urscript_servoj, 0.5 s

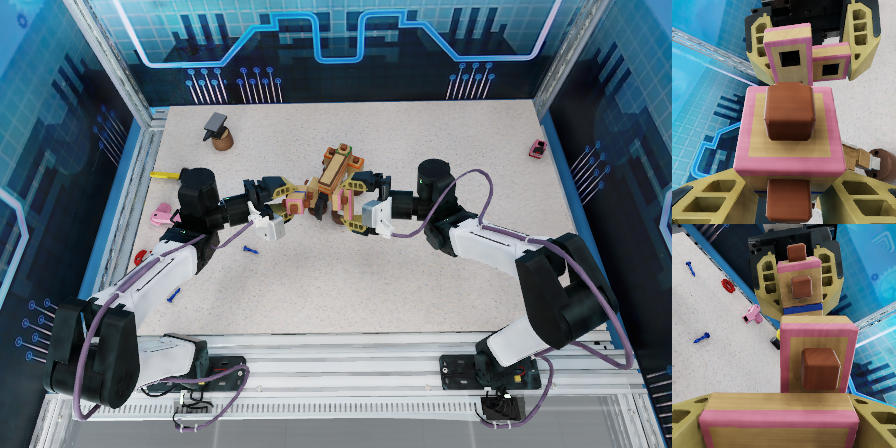R joints 26 87 42 32 -54 -64, 291 -11 216, 15 98 -12, 61 0 79, 63. L joints -15 71 36 21 54 74, 296 93 234, 36 -92 -15, -49 -5 -87, 31. Camera -165 -2 933, 49 1 -87, -1 -100 -2
servoj([0.4483, 1.5213, 0.7388, 0.5669, -0.9440, -1.1223]) # right
rq_move(83) # right
servoj([-0.2566, 1.2373, 0.6239, 0.3723, 0.9371, 1.2924]) # left
rq_move(170) # left

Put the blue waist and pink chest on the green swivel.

servoj([0.5018, 1.5817, 0.7640, 0.6944, -0.9555, -1.1716]) # right
rq_move(119) # right
rq_move(206) # left
